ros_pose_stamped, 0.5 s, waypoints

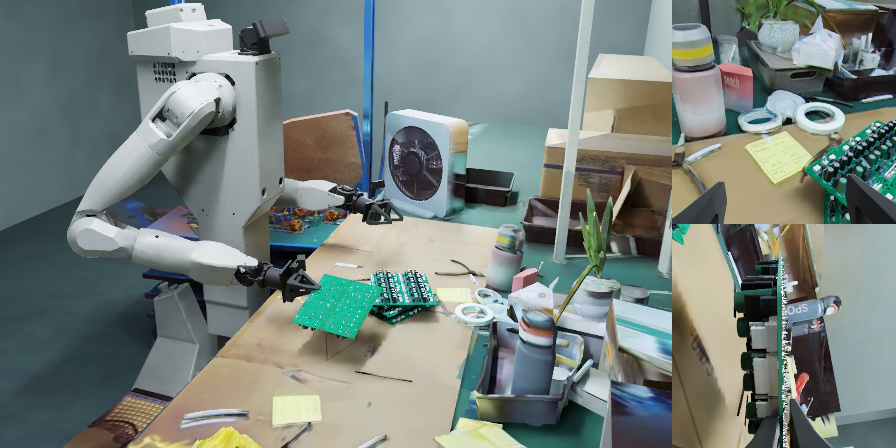R 362 -230 126, 100 -8 -5, 3 -25 97, 6. L 466 201 191, 92 -35 -14, -35 -93 8, 61. Camera 949 -1727 898, -31 89 -34, 94 33 0
right_pose: {position: {x: 0.3621, y: -0.2304, z: 0.1258}, orientation: {x: 0.587, y: 0.423, z: 0.528, w: 0.445}}
right_gripper: {position: 0.0055}
left_pose: {position: {x: 0.4663, y: 0.2009, z: 0.1910}, orientation: {x: 0.748, y: -0.106, z: 0.639, w: 0.147}}
left_gripper: {position: 0.0615}

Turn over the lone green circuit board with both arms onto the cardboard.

right_pose: {position: {x: 0.4046, y: -0.1830, z: 0.2171}, orientation: {x: 0.637, y: 0.334, z: 0.666, w: 0.199}}
right_gripper: {position: 0.0000}
left_pose: {position: {x: 0.4791, y: 0.1846, z: 0.2061}, orientation: {x: 0.701, y: -0.158, z: 0.665, w: 0.203}}
left_gripper: {position: 0.0621}
